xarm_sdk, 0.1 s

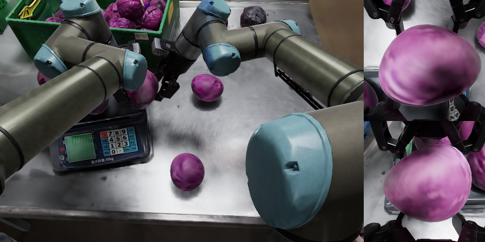R 552 145 193, -12 54 -83, 98 21 -1, 70. L 532 232 197, 3 -16 -99, -98 -19 0, 81. Camera -6 15 859, 55 6 -83, 6 -100 -3
right.set_servo_cartesian([551.7, 144.8, 192.9, -179.4, -33.6, 101.6])
right.set_gripper_position(677)
left.set_servo_cartesian([532.1, 231.9, 197.5, 179.8, -9.1, -78.7])
left.set_gripper_position(783)

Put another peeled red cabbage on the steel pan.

right.set_servo_cartesian([552.0, 163.4, 198.9, -179.6, -34.1, 101.9])
right.set_gripper_position(675)
left.set_servo_cartesian([533.0, 244.3, 204.0, 179.9, -10.2, -78.5])
left.set_gripper_position(777)
